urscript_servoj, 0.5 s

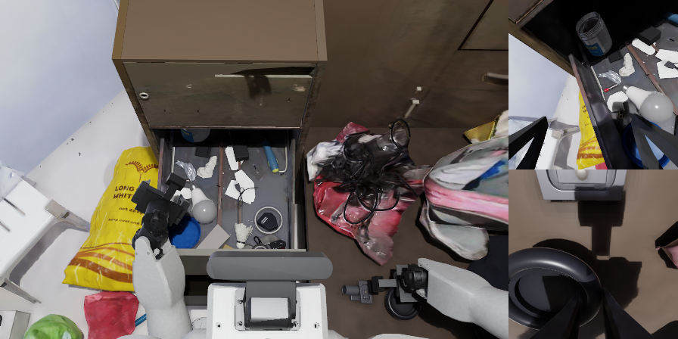R joints -43 -93 98 123 4 -33 36, 234 -430 31, 1 -6 -100, 100 2 1, 22. L joints -14 -5 8 -140 -70 47 69, 445 259 265, 77 2 -64, -32 -85 -42, 89. Camera 24 30 1418, 39 -1 -92, 1 -100 1
servoj([-0.7576, -1.6160, 1.7132, 2.1484, 0.0703, -0.5767, 0.6322]) # right
rq_move(194) # right
servoj([-0.2430, -0.0874, 0.1344, -2.4451, -1.2273, 0.8254, 1.1966]) # left
rq_move(2) # left

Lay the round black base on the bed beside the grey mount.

servoj([-0.7406, -1.5849, 1.7330, 2.1109, 0.0474, -0.5710, 0.5893]) # right
rq_move(255) # right
